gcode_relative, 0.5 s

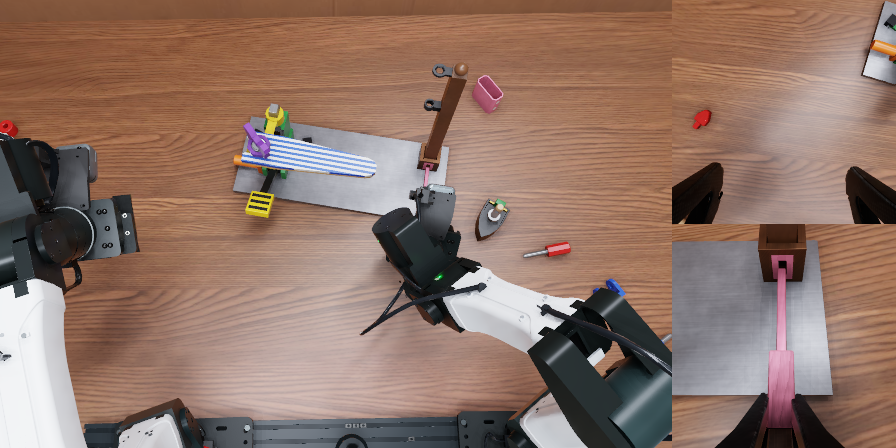R 328 -116 37, 71 -12 -70, -19 -98 -1, 13. L 270 322 233, 45 5 -89, 10 -99 0, 69. Camera 27 32 912, 33 -1 -95, -2 -100 0

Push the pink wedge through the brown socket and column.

T1 G91 G1 X3.6 Y-1.6 Z-4.9 A0.0 B0.0 C0.0 S0.0
T2 G91 G1 X0.0 Y0.0 Z0.0 A0.0 B0.0 C0.0 S70.0
